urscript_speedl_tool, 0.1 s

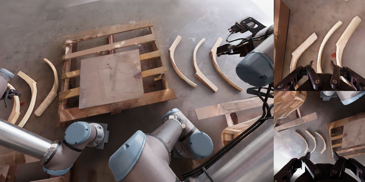R 379 447 356, 7 88 46, -99 2 11, 87. L -1049 892 350, -2 99 11, -95 1 -33, 67. Camera 1079, -5 92 39, 100 5 0

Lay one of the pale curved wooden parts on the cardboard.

speedl(in_tool([0.000, 0.000, 0.000, 0.00, 0.00, 0.00]), a=5) # right
rq_move(1) # right
speedl(in_tool([-0.038, 0.201, 0.111, -0.02, 0.02, -0.02]), a=5) # left
rq_move(62) # left
